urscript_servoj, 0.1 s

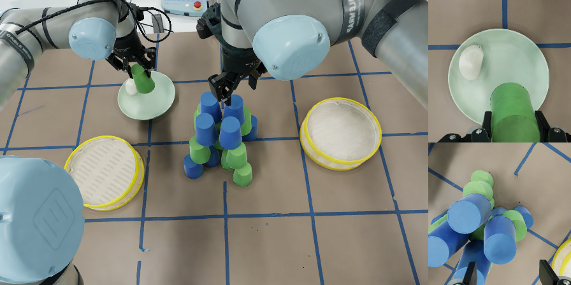R joints 109 -73 78 -95 -90 -15, 539 -45 290, 0 0 -100, 55 -83 0, 68. L joints -90 -124 -73 -73 90 0, 709 235 162, 0 0 -100, 0 -100 0, 48. Camera 188 -5 813, 40 4 -91, -2 -100 -5
servoj([1.9083, -1.2782, 1.3607, -1.6612, -1.5709, -0.2563]) # right
rq_move(61) # right
servoj([-1.5763, -2.1581, -1.2737, -1.2795, 1.5750, -0.0045]) # left
rq_move(118) # left

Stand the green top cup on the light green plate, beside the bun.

servoj([1.9253, -1.2549, 1.3487, -1.6742, -1.5714, -0.2616]) # right
rq_move(60) # right
servoj([-1.5660, -2.1911, -1.2969, -1.2265, 1.5771, 0.0059]) # left
rq_move(231) # left
